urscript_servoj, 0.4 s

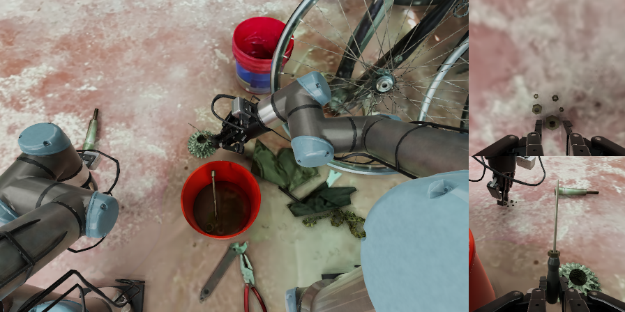R joints 91 -79 129 -140 -45 92, 429 20 110, 0 70 -71, 100 0 -1, 18. L joints 73 -97 146 -126 -91 177, 268 366 17, -23 5 -97, -24 -97 0, 27. Camera 78 5 765, 42 -4 -91, -5 -100 2
servoj([1.5900, -1.3851, 2.2451, -2.4427, -0.7914, 1.5984]) # right
rq_move(204) # right
servoj([1.2777, -1.6859, 2.5465, -2.1908, -1.5797, 3.0960]) # left
rq_move(177) # left

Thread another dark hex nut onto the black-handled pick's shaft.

rq_move(254) # right
servoj([1.2780, -1.6819, 2.5465, -2.1964, -1.5797, 3.0960]) # left
rq_move(183) # left
